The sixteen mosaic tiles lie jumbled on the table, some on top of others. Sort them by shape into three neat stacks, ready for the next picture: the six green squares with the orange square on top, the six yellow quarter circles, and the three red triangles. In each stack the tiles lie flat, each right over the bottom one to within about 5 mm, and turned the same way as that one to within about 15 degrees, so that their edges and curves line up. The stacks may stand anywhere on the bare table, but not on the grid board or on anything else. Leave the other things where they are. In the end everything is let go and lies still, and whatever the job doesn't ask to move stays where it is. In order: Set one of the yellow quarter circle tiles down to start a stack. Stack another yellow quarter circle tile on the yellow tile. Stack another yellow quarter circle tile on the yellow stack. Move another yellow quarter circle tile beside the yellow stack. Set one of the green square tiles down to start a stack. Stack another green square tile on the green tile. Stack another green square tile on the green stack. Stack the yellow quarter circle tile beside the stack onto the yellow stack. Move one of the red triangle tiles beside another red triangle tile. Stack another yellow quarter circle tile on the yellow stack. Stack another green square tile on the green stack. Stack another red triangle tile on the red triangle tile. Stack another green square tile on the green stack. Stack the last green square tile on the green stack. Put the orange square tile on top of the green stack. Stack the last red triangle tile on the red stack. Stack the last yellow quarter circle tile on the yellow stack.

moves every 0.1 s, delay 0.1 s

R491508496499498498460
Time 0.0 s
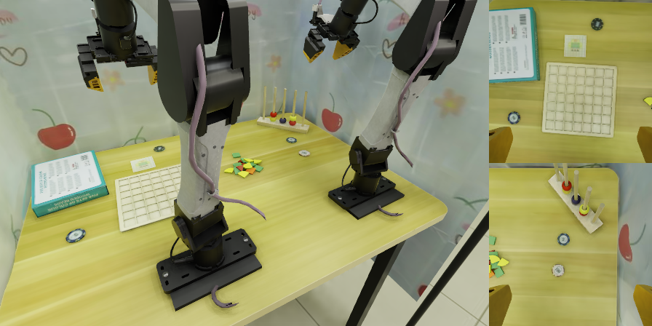C534 R557544457477589540588501547094 L435544390475588540586502550094

R481516491497497496460
R464530482494494493467
R452539477494493491485
R446546474492493489493
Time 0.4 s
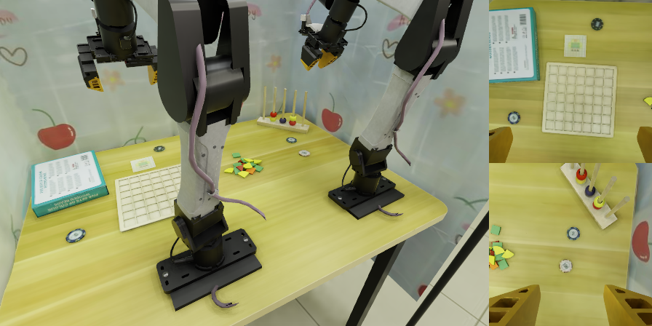C534 R546553451479593531583500556041 L435544390475588540586502550094

R446548475492494489500
R446550477492495489500
R446549476492495489500
R445549475491494489500
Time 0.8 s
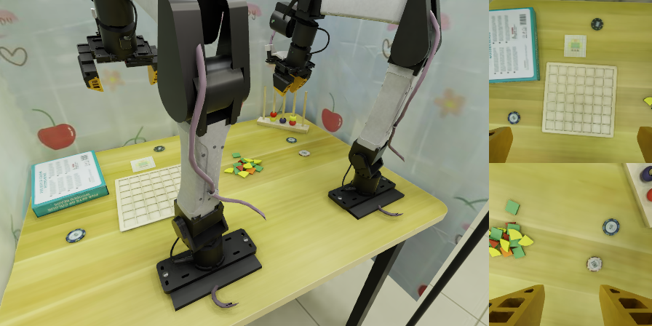C534 R528568443486597519576498565041 L435544390475588540586502550094

R444550474491493490500
R442548474491492492500
R439544474491492494500
R445531480493493498500
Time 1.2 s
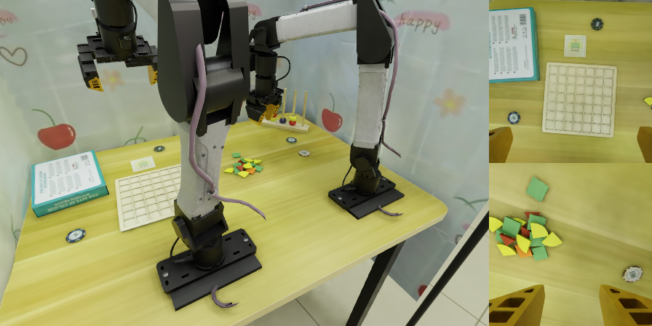C534 R508590433502600504567495574041 L435544390475588540586502550094

R454521484494495501500
R470506492497497503500
R479497497499499504500
R486493499500499505500
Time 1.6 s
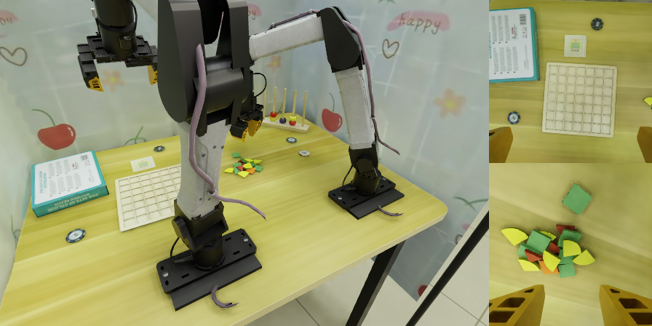C534 R499596429505600499564498577041 L435544390475588540586502550094

R488494499500499504500
R489495499500499504500
R489495499500499504500
R491496499500499503500
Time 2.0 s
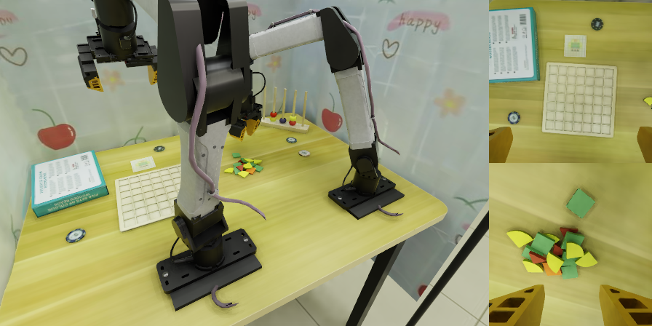C534 R498596429503600499564499577041 L435544390475588540586502550094

R494497500
R497499500
hold
hold
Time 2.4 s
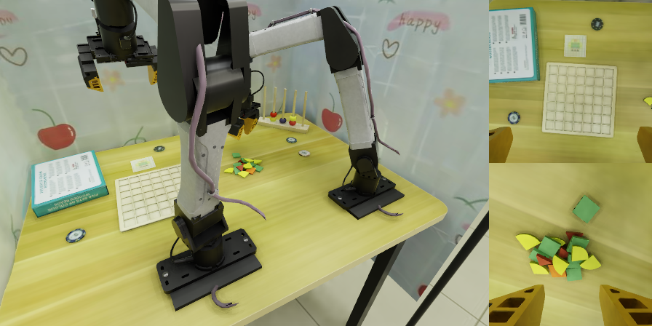C534 R497595429501600499564500577041 L435544390475588540586502550094

hold
R500508490504492503492
R500516479508485506492
R510526463514474506495
R515525457519468507500
R517519463521469505500
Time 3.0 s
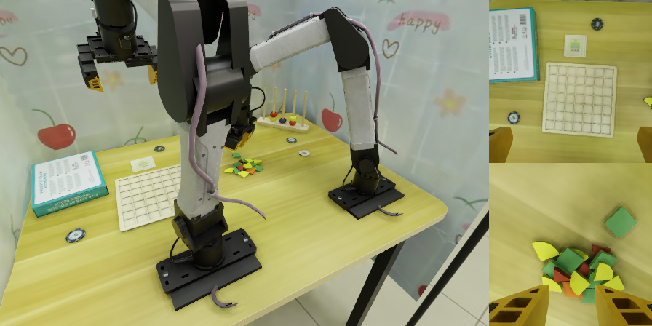C534 R492603421490599506550500587034 L435544390475588540586502550094

R518517471521472502500
R517510489516483500500
R516502501511491498500
R512496508507497499500
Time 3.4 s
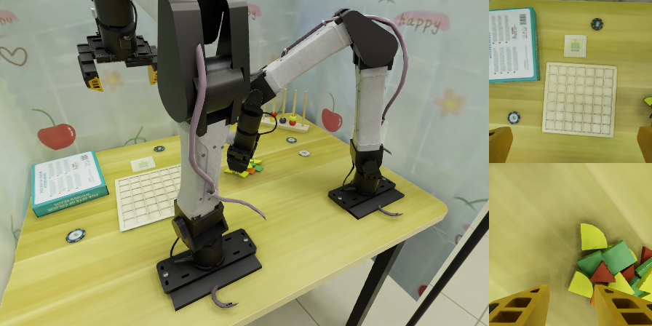C534 R494610409482597518525487596034 L435544390475588540586502550094

R510494508506498500500
R510495506505499500500
R510495506504499500500
R507496504503499500500
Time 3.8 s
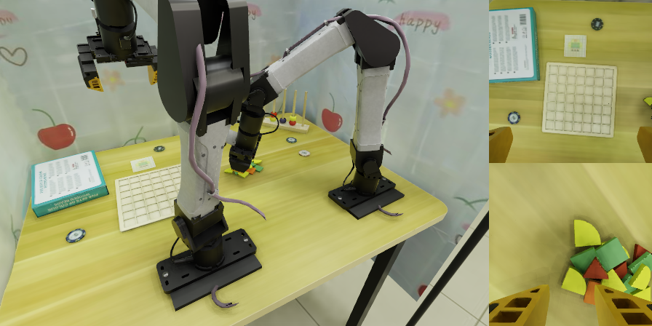C534 R495609410481596521524484596034 L435544390475588540586502550094

R504498503
R503501502
R502501501
hold
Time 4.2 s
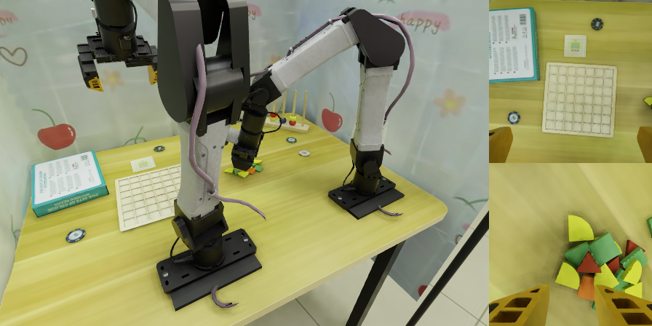C534 R496609411481596522523482596034 L435544390475588540586502550094

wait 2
R503510500499501497500
R506520499499501493500
R507525499499501491500
R508530499498501489500
R506525499499501491500
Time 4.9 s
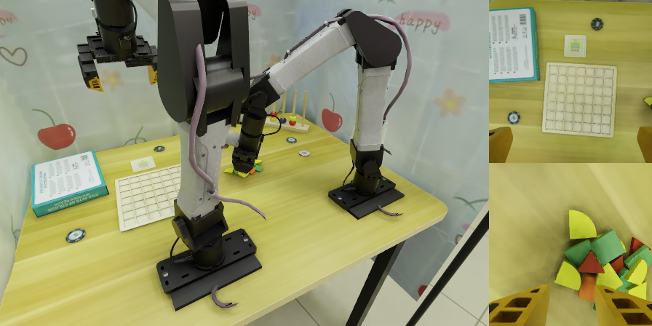C534 R498613411486597522522481596034 L435544390475588540586502550094

R504519499499501493500
R502513499499501496500
R502511500499501496500
R501510500499501497500
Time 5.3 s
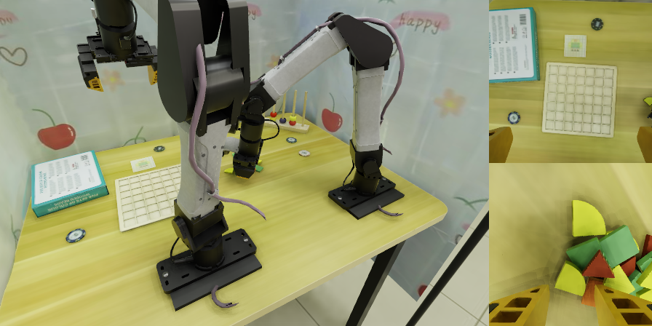C534 R498615410489597521521481596034 L435544390475588540586502550094

R501510499499501497500
R501510499499501497500
R501510499499501497500
R501507500
R499503499
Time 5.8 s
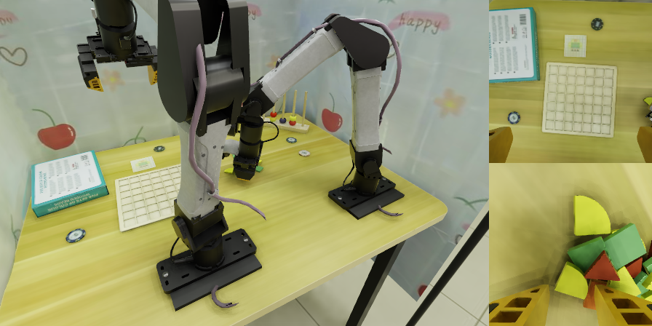C534 R499617410491597521521481596034 L435544390475588540586502550094

hold
hold
hold
hold
hold
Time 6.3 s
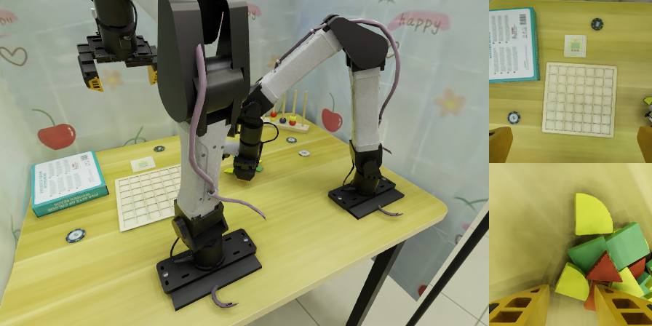C534 R499618410492597521521481596034 L435544390475588540586502550094

hold
R498500500500500500486
R499500500500500500486
R499499500500500500493
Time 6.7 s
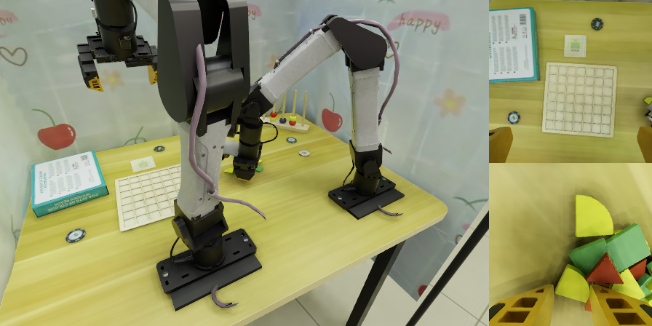C534 R499618410492597521521481596025 L435544390475588540586502550094

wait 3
R499492501500499502506
R497485501501499505500
R495477500501499508500
R494469500501499510500
R487471495499489506500
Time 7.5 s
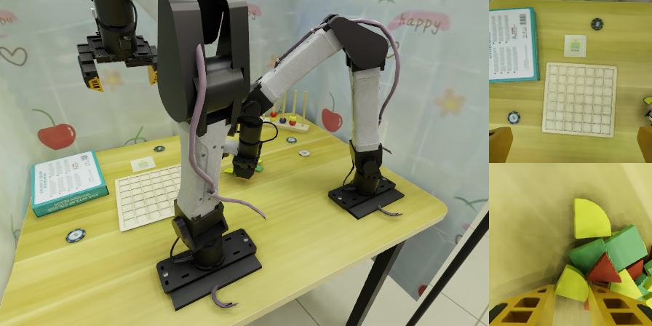C534 R498615410489597521522482596024 L435544390475588540586502550094

R483478490497479500500
R473485483494464495500
R467492478492454491500
R470498476491452491500
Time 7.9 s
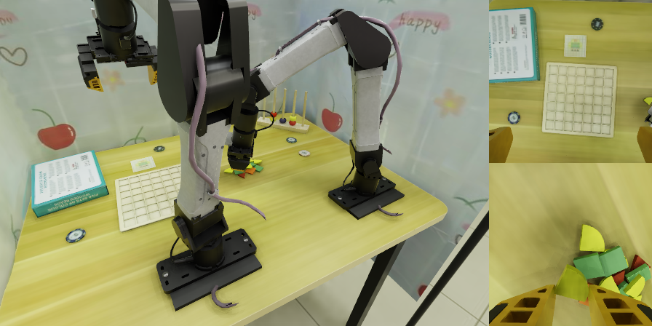C534 R492609409488598516504484599024 L435544390475588540586502550094

R473499476491454494500
R483498481493467498500
R491498486495479500500
R498498490497488500500
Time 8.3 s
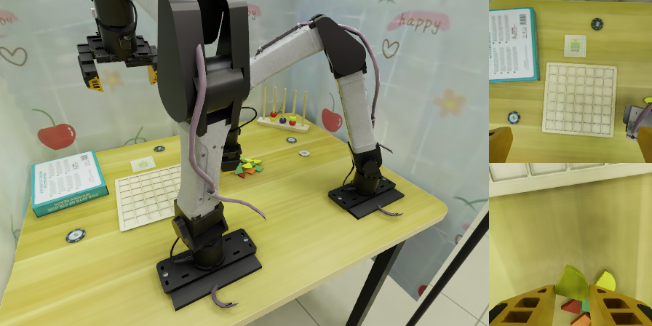C534 R483609405490599504466493594024 L435544390475588540586502550094

R499498492498492500500
R499498493498494500500
R499498493498495500500
R499499494499496500500
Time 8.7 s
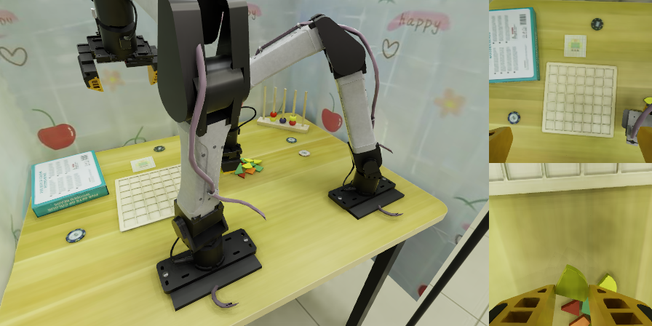C534 R483609404490599503461494592024 L435544390475588540586502550094

R500500496
hold
hold
hold
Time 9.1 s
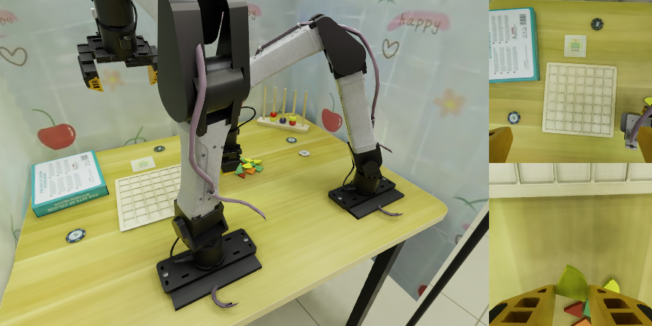C534 R483609402490599502458494591024 L435544390475588540586502550094

hold
R503510499500498497500
R506519497500496494500
R508524497499496492500
R509522498499497492500
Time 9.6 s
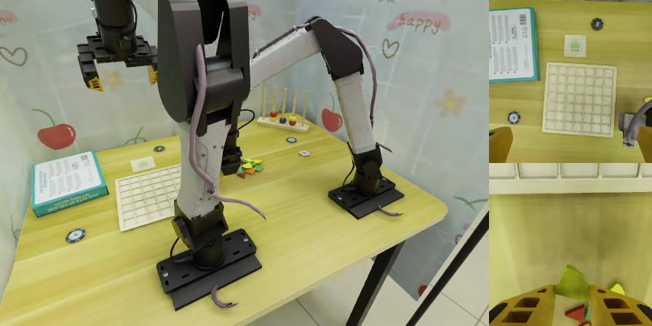C534 R484612402494600501457496590024 L435544390475588540586502550094

R507515499499499495500
R504509500
R502505500
R504504500
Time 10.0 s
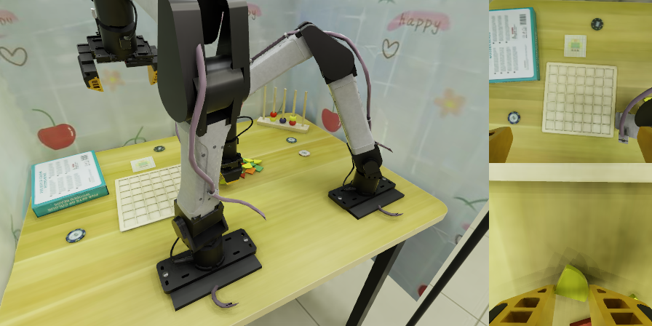C534 R485617401499600500455500589024 L435544390475588540586502550094

R504504500
R504504500
R504504500
R504504500
R504504500
R504504500
R504504500
R503503500
R502502500
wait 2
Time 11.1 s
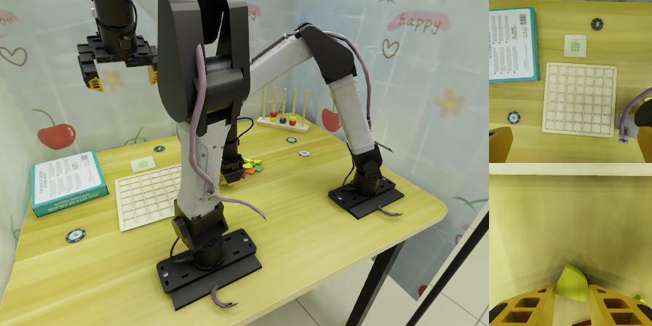C534 R486618401500600500455500589024 L435544390475588540586502550094

hold
hold
R500500501500500499517
R500500501500500499517
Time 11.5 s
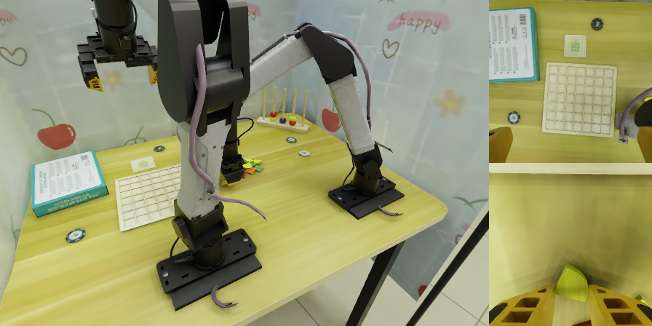C534 R486618401500600500455500589027 L435544390475588540586502550094

R499500500500500500510
R498498501
R499498500
R499498500
R497491501501500502500
R494484501501500505500
R491476501501500508500
R488468502502500510500
R490468511501504510500
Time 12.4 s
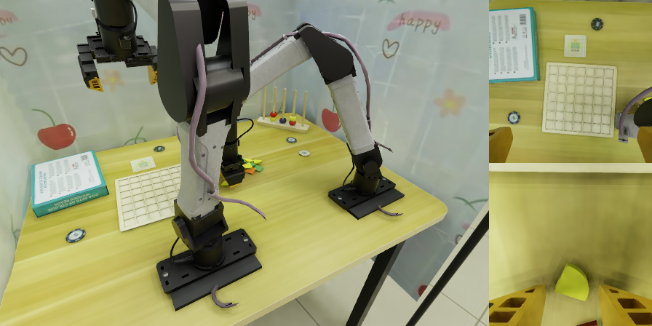C534 R486618401500600500455500589040 L435544390475588540586502550094

R491472520501509509500
R493478531501515507500
R495481541501520507500
R494481540501521507500
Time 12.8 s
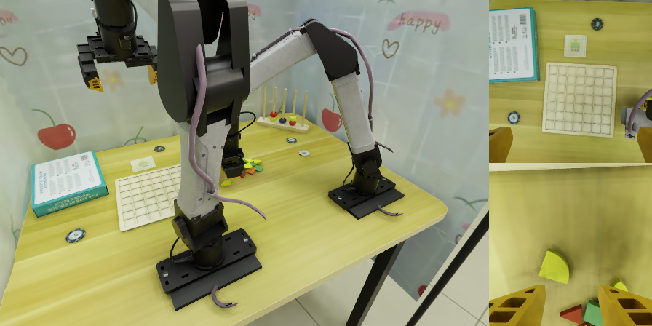C534 R486614407496600500461498592040 L435544390475588540586502550094

R493481536501519507500
R491481522501513507500
R491483512501508506500
R492485506501505505500
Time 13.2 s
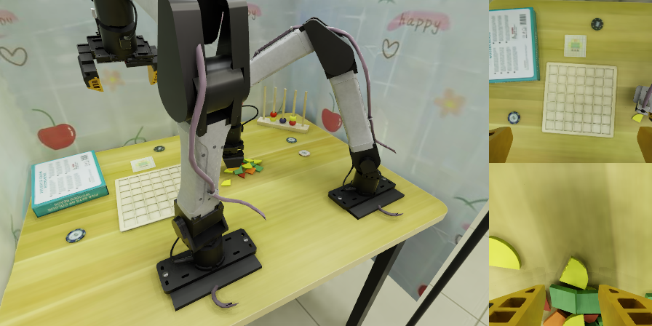C534 R487613416495600501477498597040 L435544390475588540586502550094

R492485505501504505500
R492485505501504505500
R492485505501503505500
R493486504501503505500
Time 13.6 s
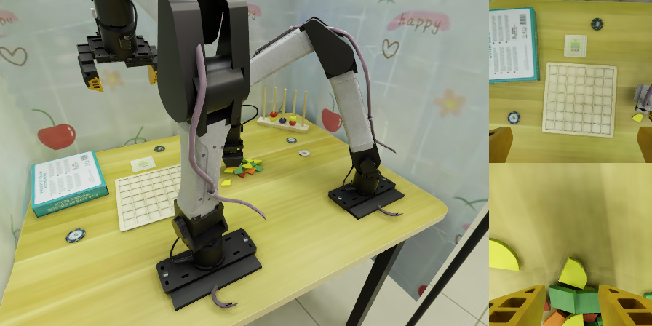C534 R486613416494600502479497598040 L435544390475588540586502550094

R495488503501502504500
R497491502501501503500
R498495501
hold
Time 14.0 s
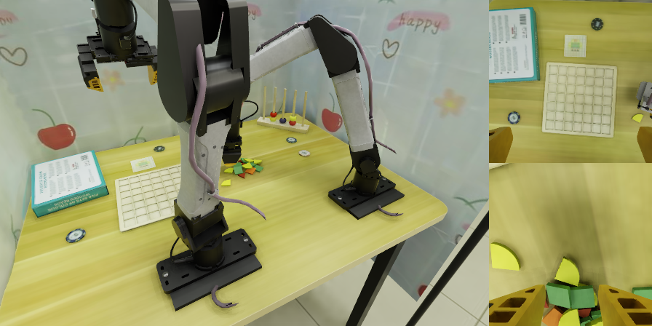C534 R485610417491600502480496598040 L435544390475588540586502550094

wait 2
R500498501
R500495501501500501500
R498491501501500503500
R498488501501500504500
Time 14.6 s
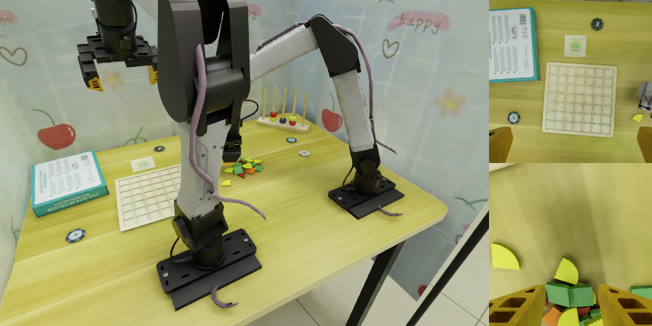C534 R484608417489599503481495598040 L435544390475588540586502550094

R507489502504498498500
R516492503506496493500
R524497505509493488494
R527499508512489486494
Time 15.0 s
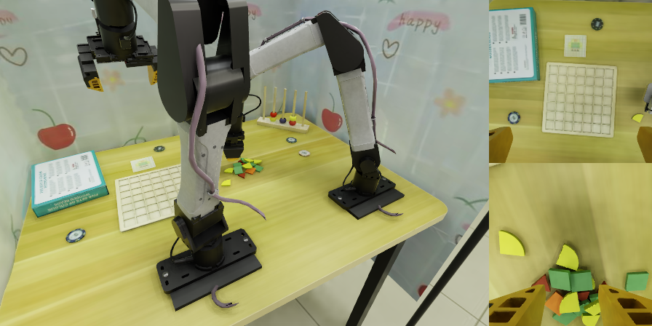C534 R489605417494600504480494598038 L435544390475588540586502550094

R527504509513488486500
R525509508513488486500
R519510504509490489500
R516510500506492491500
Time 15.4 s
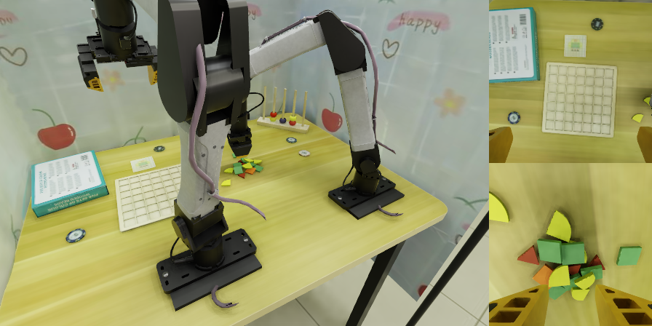C534 R494605420503599513473488596035 L435544390475588540586502550094

R512509499504494494500
R511509497503495494500
R510509496502495494500
R509508496502495495500
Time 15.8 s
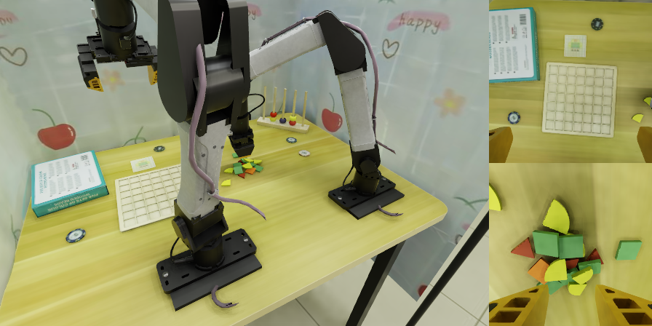C534 R495605421506599516470486594035 L435544390475588540586502550094

R507507497501496496500
R505504499501498497500
R502502500
R501502500
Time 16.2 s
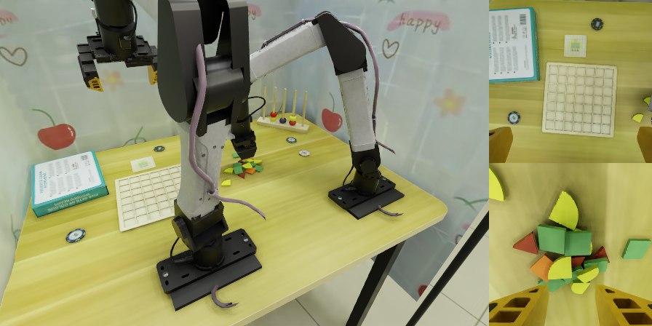C534 R497607420508598518466486593035 L435544390475588540586502550094

R501502499
R501502499
R501502499
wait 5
R504512499499500496500
R508522497498500493500
R509527497497500491500
R508528498497500491500
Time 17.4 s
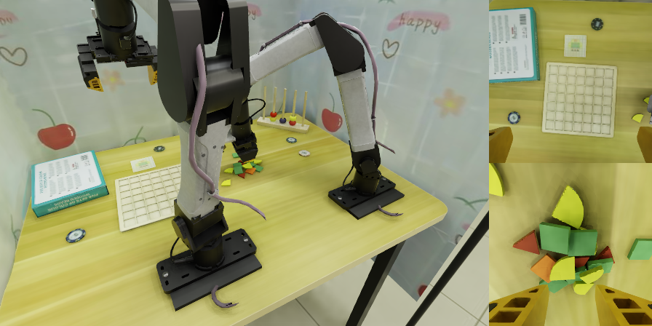C534 R499609420512598517465488593035 L435544390475588540586502550094

R504520499498501494500
R503514499499501496500
R501509499
R501507500
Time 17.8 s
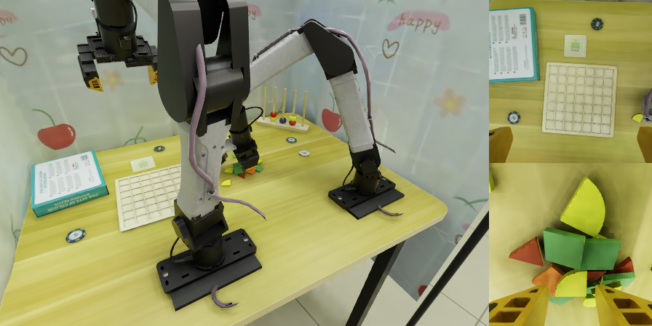C534 R500614419518597516465492593035 L435544390475588540586502550094

R501506500
R500506500
R500506500
R500506500
R500505500
R499502500
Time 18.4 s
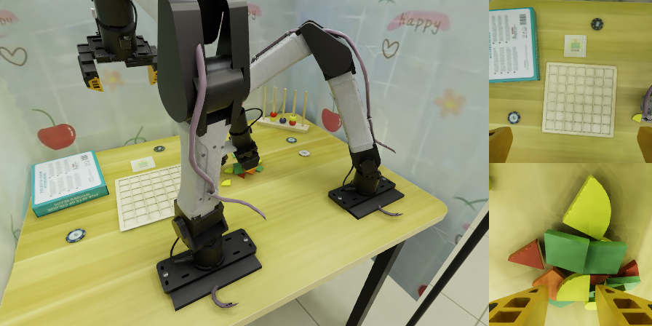C534 R501616419520597515465492593035 L435544390475588540586502550094

hold
hold
hold
R499500500499500500485
R499500500499500500485
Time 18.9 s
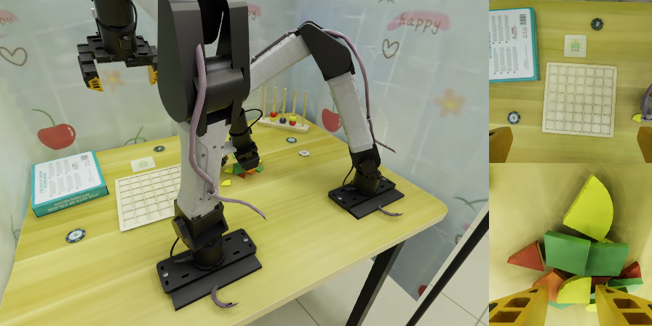C534 R501616419520597515465493593027 L435544390475588540586502550094

R499500500500500500492
R498499500
hold
R498499500
R496493501500500503506
R494486501501500506500
R491478501502499508500
R490470502502499510500
R487469498503509513500
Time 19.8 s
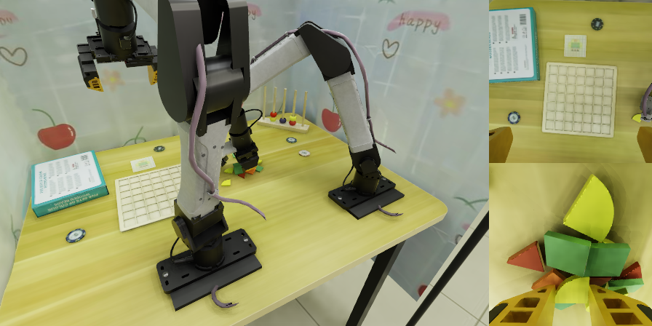C534 R501615419519597515465492593024 L435544390475588540586502550094

R485473495503519515500
R481479487502539517500
R477482481501555520500
R472482477500567522500
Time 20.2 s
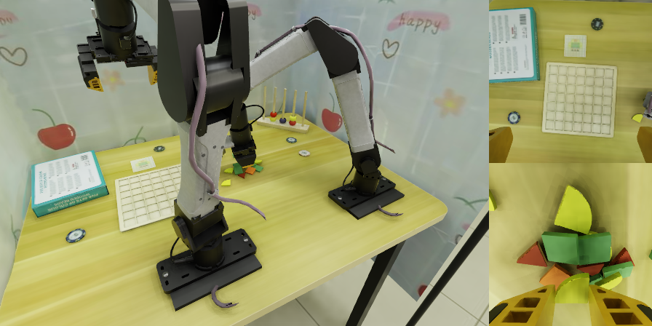C534 R498612416513598514494486599024 L435544390475588540586502550094

R471483475498573522500
R471484475496576521500
R472486475495578520500
R473487475493579518500
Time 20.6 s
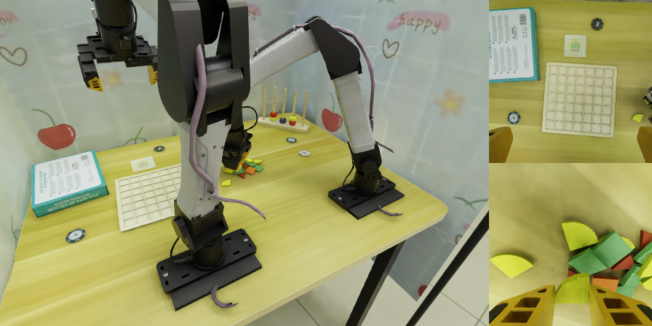C534 R492611410505599509554490584024 L435544390475588540586502550094

R473487475491579516500
R477487480491568513500
R480488484492556511500
R486489490495536507500
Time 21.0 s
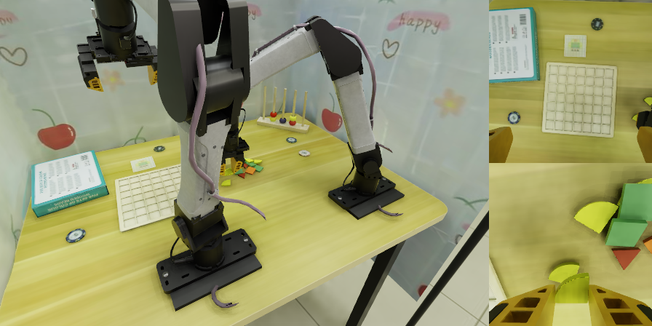C534 R486611402496600502598504521024 L435544390475588540586502550094

R490490495497521505500
R492490498499510504500
R493491499499505504500
R494491499500502504500
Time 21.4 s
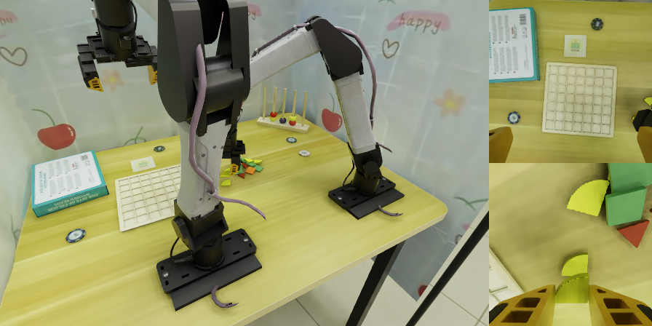C534 R485610400495600501600505504024 L435544390475588540586502550094

R494491500500501503500
R494491500500500503500
R495492500
R499495500
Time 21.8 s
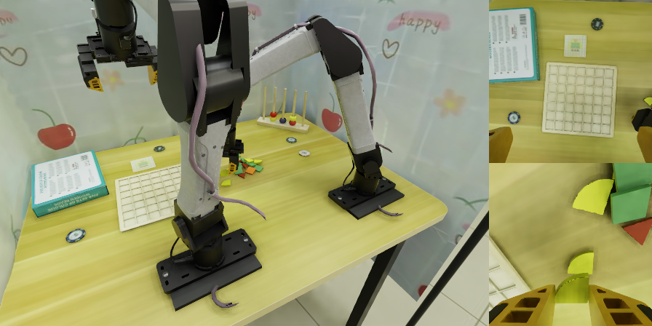C534 R484609400493600501600507503024 L435544390475588540586502550094

R500496500
R500496500
R500496500
R500496500
R500496500
R500498500
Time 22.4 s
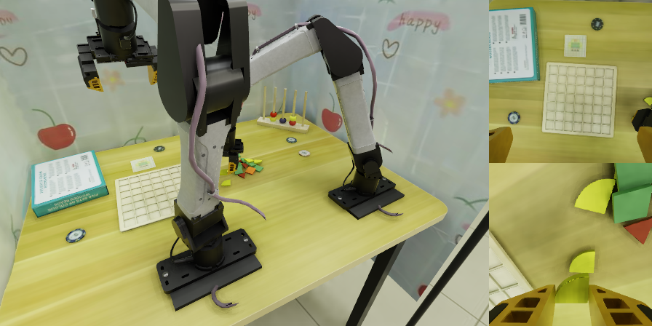C534 R483609400492600501600508503024 L435544390475588540586502550094

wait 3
R502509500500500497500
R504519500500501494500
R505524500500501493500
R506530500500501491500
